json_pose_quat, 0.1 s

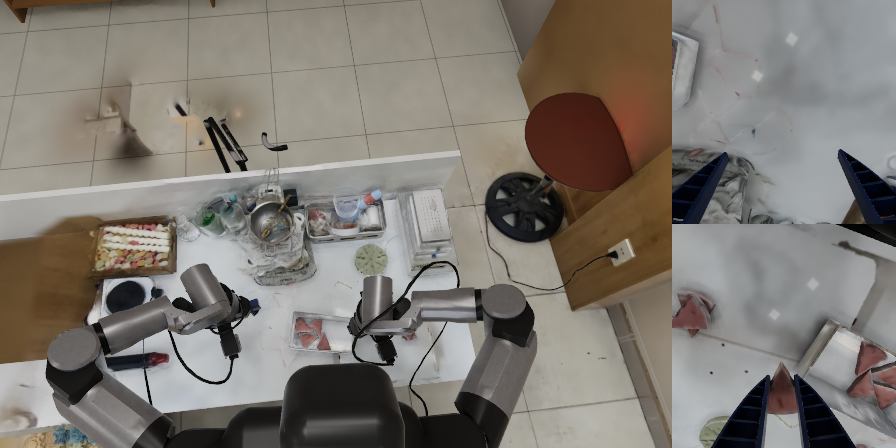R 294 -125 99, 0 -1 -100, -36 93 -1, 22. L 326 240 137, 0 0 -100, -28 96 0, 102. Camera 77 -20 1347, 39 -2 -92, -5 -100 0
{"right": {"position": [0.294, -0.125, 0.099], "rotation": [0.001, 0.181, -0.983, 0.006], "gripper": 0.022}, "left": {"position": [0.326, 0.240, 0.137], "rotation": [0.002, -0.140, 0.990, 0.000], "gripper": 0.102}}

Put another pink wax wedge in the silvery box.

{"right": {"position": [0.295, -0.062, 0.100], "rotation": [0.002, 0.005, -1.000, 0.002], "gripper": 0.018}}
